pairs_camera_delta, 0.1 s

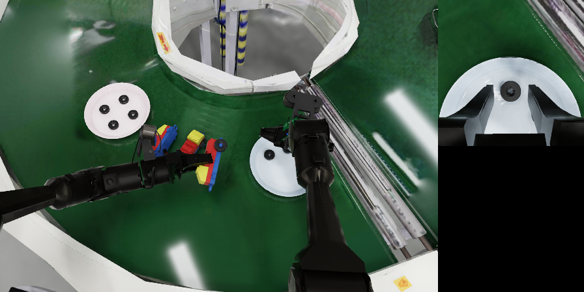R 181 -12 780, 10 3 99, 97 23 -11, 37. L -22 31 667, 95 -18 24, -18 29 94, 31. Camera 748, -1 -43 -90

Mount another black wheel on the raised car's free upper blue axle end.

R: position x=-1 y=+4 z=+9 rotation rx=+0.0 ry=+0.2 rz=-0.4 grip=-1 | L: grip=-31
